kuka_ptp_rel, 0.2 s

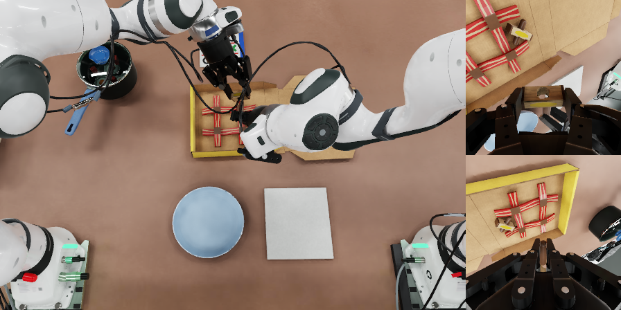R joints 23 14 32 -130 -92 165 -36, 336 2 168, 49 39 -78, -2 90 44, 12. L joints -34 32 -7 -95 -38 113 -3, 405 10 178, -48 -41 -77, -15 -83 53, 52. Camera -108 16 1032, 36 1 -93, 0 -100 -1

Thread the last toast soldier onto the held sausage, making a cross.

R: PTP_REL {A1 -0.02, A2 -0.05, A3 -0.01, A4 -0.03, A5 0.07, A6 0.02, A7 -0.07}
R: GRIP(0.0)
L: GRIP(11.4)
